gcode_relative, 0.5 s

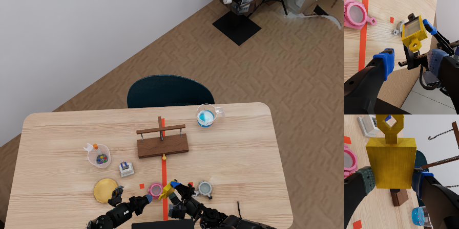R 222 -28 150, 73 64 -26, 49 -21 84, 46. L 177 69 208, 46 -68 -57, 9 -61 79, 44. Camera -29 -26 1299, 44 -2 -90, -6 -100 -1

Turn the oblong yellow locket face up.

T1 G91 G1 X8.7 Y16.3 Z22.2 A12.7 B-12.7 C1.0 S0.0
T2 G91 G1 X9.3 Y-11.3 Z13.1 A-6.6 B10.0 C-2.7 S35.5
